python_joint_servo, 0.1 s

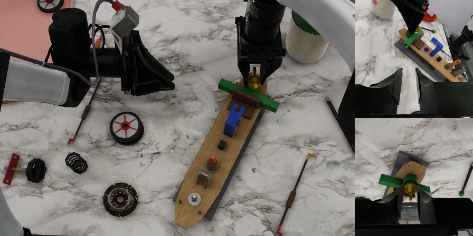R joints 28 133 120 -77 0 25, 371 -108 87, -1 0 -100, 2 -100 0, 25. L joints -14 116 52 45 73 -8, 357 63 99, 8 -99 -10, -88 -12 45, 25. Camera 1 -1 697, 41 6 -91, 4 -100 -5
right.servo_j([0.481, 2.316, 2.098, -1.352, 0.002, 0.434])
right.gripper.move(0.025)
left.servo_j([-0.236, 2.033, 0.909, 0.781, 1.271, -0.141])
left.gripper.move(0.025)

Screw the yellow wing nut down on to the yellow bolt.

right.servo_j([0.469, 2.301, 2.072, -1.339, 0.001, 0.557])
right.gripper.move(0.013)
